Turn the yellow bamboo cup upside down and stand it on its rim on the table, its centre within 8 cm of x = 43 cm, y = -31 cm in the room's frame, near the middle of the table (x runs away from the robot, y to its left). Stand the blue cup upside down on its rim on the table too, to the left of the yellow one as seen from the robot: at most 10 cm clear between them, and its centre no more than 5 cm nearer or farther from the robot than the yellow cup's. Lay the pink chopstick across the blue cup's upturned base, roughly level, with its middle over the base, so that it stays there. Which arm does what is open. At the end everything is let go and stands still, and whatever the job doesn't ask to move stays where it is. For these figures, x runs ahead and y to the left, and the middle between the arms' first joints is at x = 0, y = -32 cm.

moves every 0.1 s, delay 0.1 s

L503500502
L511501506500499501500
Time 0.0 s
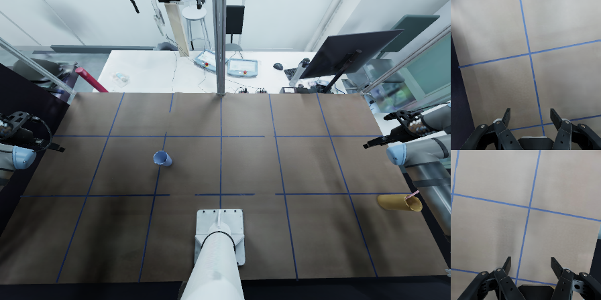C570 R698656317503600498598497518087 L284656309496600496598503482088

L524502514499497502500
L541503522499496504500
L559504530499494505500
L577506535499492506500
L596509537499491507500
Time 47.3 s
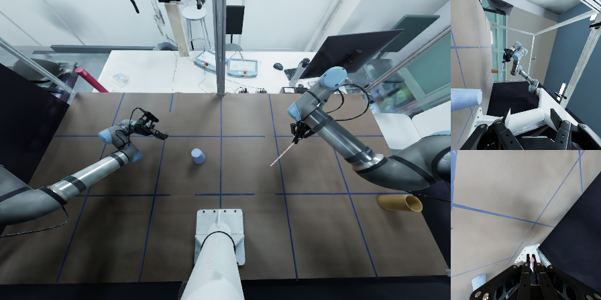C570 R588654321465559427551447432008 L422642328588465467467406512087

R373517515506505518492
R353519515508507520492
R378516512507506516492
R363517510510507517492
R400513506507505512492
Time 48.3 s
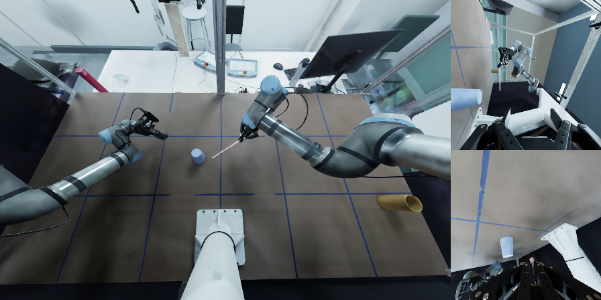C570 R519662326440555442555476420008 L422642328588465467467406512087

R388514494513506509492
R390513492514506508492
R401512491514505507492
R416510490512504505492
R434508491510503503492
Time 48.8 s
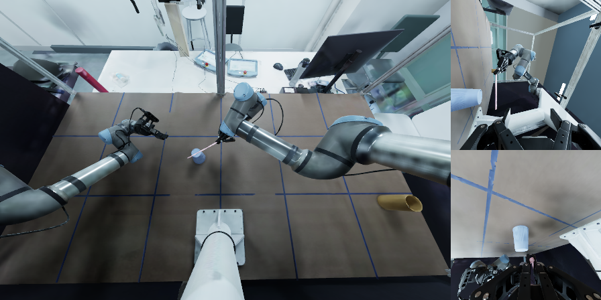C570 R484666325431556454552494415008 L422642328588465467467406512087

R452506493507502502492
R470504495504501501492
R482503496
R491502497
R495502498
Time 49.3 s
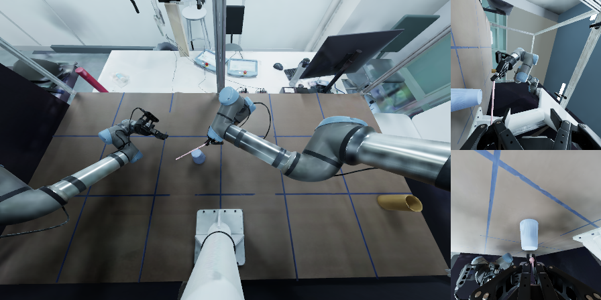C570 R473667323429557459550500414008 L422642328588465467467406512087

R498502498
R499502499
hold
hold
hold
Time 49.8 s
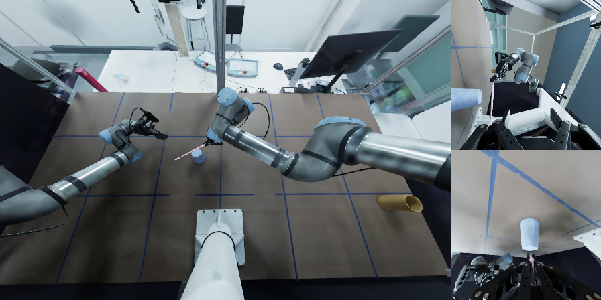C570 R472668323429557459550500414008 L422642328588465467467406512087

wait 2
R500505500
R501511499
R501513499
R500517498
R501519498
R501517499
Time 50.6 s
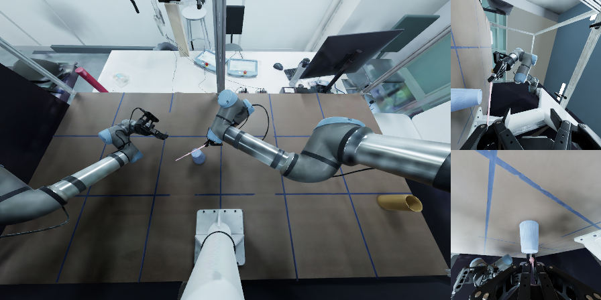C570 R472671323429557458550499414008 L422642328588465467467406512087

R500517499
R500516500
R500514500
R500512500
R500509500501500500522
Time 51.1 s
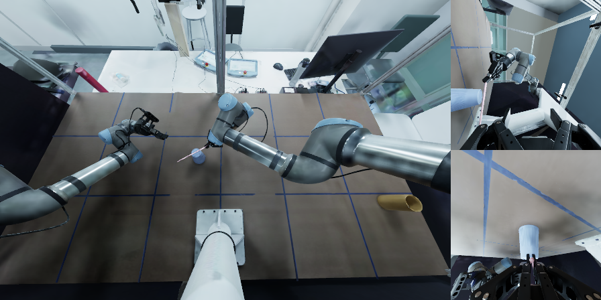C570 R473676322429557458550499414008 L422642328588465467467406512087

R499505500501500500522
R499503500501500500522
R499501500500500500522
R500501500500500500516
hold
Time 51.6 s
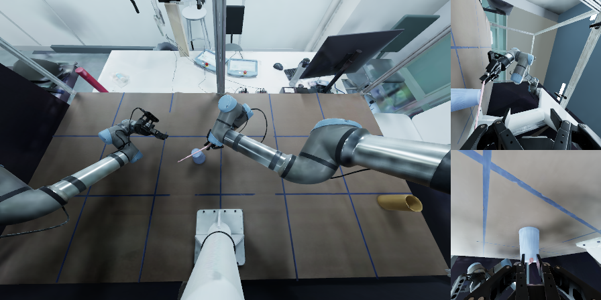C570 R473677322429557459550500414029 L422642328588465467467406512087

hold
hold
hold
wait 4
R502494501500500500515
R503488501500500500515
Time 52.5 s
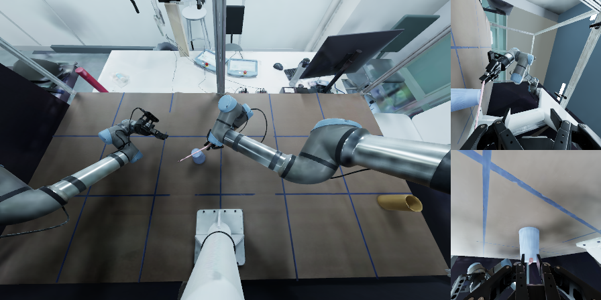C570 R473677322429557459550500414030 L422642328588465467467406512087

R505483502500500500515
R507479504500501500515
R509477506500501500507
R507482505
R507482505500500500515
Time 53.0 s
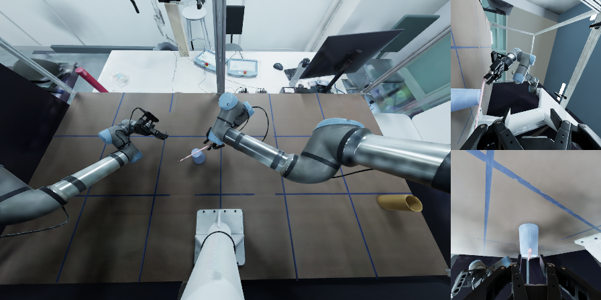C570 R473673322429557459550500414045 L422642328588465467467406512087

R507481505500500500515
R508480506500500500515
R509478506500500500515
R509477506500500500507
R507482505
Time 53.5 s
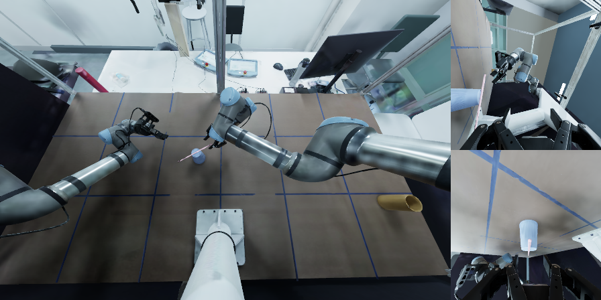C570 R475667323429557458550500414060 L422642328588465467467406512087

R506487504
R504493503
R503496503
R503498502
R503499502
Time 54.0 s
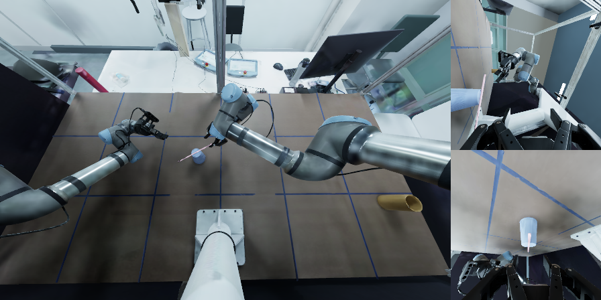C570 R476663324429557458551500414060 L422642328588465467467406512087

R503499502
R502500502
hold
hold
hold
